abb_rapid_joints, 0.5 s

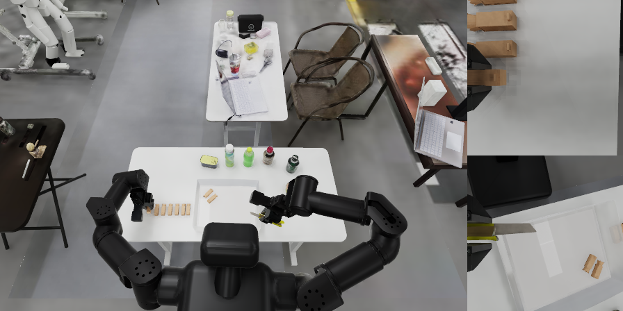R joints -111 -61 114 -136 -87 57 3, 321 -138 248, 11 33 -94, 97 -25 2, 23. L joints -65 52 -88 -53 -78 -65 -13, 426 448 36, 0 0 -100, -7 100 0, 17. Camera -91 -18 1378, 54 2 -84, 4 -100 0
T_ROB_R: MoveAbsJ [-111.1,-60.6,114.3,-136.4,-87.3,57.3,2.8], vmax, fine, tool0;
T_ROB_R: g_MoveTo 23.0;
T_ROB_L: MoveAbsJ [-65.4,51.9,-87.9,-53.5,-78.0,-65.2,-12.9], vmax, fine, tool0;
T_ROB_L: g_MoveTo 17.4;

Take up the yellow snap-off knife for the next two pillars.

T_ROB_R: g_MoveTo 0.0;
T_ROB_L: MoveAbsJ [-63.7,51.0,-89.1,-52.5,-78.8,-62.8,-11.3], vmax, fine, tool0;
T_ROB_L: g_MoveTo 0.0;
